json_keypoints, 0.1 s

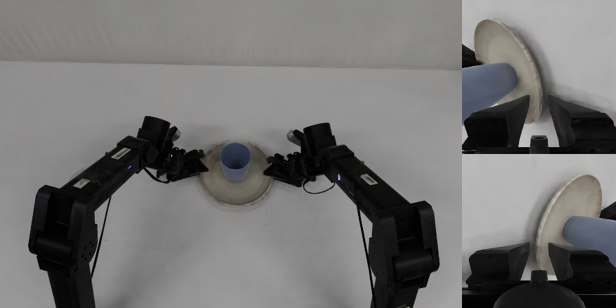R 421 -92 20, 16 64 -75, 0 76 65, 28. L 423 95 24, 16 -65 -75, -1 76 -66, 26. Camera 12 -10 881, 48 3 -88, 4 -100 -1
{"right": {"points": [402.0, -169.5, 110.0, 421.2, -110.5, 4.5, 421.3, -74.2, 35.7]}, "left": {"points": [404.6, 172.8, 113.4, 423.1, 112.8, 8.5, 423.8, 77.7, 39.0]}}

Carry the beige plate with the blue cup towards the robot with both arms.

{"right": {"points": [402.0, -169.5, 109.9, 421.2, -100.0, 13.5, 421.2, -84.8, 26.5]}, "left": {"points": [404.7, 172.7, 113.5, 423.3, 102.8, 17.2, 423.6, 87.7, 30.3]}}
